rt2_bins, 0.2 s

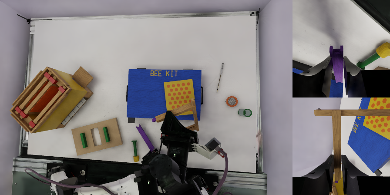R 298 -194 301, 86 -14 -49, -51 -18 -84, 13. L 127 -122 54, 3 -6 -100, -58 81 -7, 20. Camera 327 -194 896, 5 13 -99, 4 -99 -13

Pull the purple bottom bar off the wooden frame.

0 128 128 128 128 128 128 255 128 128 123 130 128 126 255
